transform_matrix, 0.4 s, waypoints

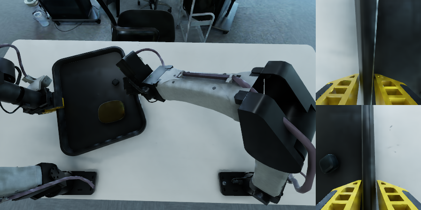R 358 102 61, 48 40 -78, 33 -91 -26, 19. L 261 381 61, 13 -25 -96, 30 -91 28, 18. Camera 60 0 548, 39 0 -92, 0 -100 0
right matrix: 0.812 0.328 0.483 0.358 0.130 -0.908 0.398 0.102 0.569 -0.260 -0.780 0.061; gripper: 0.019
left matrix: 0.946 0.299 0.127 0.261 0.322 -0.913 -0.251 0.381 0.041 0.278 -0.960 0.061; gripper: 0.018

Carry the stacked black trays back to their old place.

right matrix: 0.831 0.346 0.435 0.375 0.158 -0.897 0.412 -0.068 0.533 -0.274 -0.801 0.051; gripper: 0.000
left matrix: 0.931 0.357 0.080 0.272 0.365 -0.894 -0.259 0.208 -0.021 0.270 -0.963 0.052; gripper: 0.000
